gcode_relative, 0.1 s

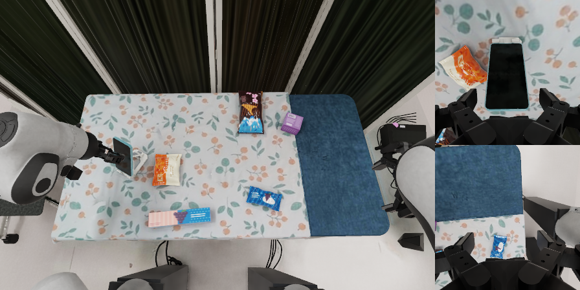R 303 -373 336, -3 3 -100, -100 2 3, 85. L 436 339 187, 27 -14 -95, 47 88 1, 85. Camera 164 -9 867, 40 2 -92, 3 -100 -1

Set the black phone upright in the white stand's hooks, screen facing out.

T2 G91 G1 X-0.3 Y0.4 Z-0.2 A0.0 B0.0 C0.0 S85.0
